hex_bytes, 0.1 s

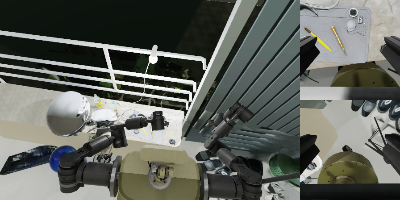R 497 1134 455, -2 100 -4, 69 -2 -72, 78. L 85 1142 525, 8 96 27, 96 1 -29, 78. Camera 1356, 2 84 54, 100 -2 0

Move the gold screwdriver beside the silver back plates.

80080080080080080000080181F7FF7FA806807000
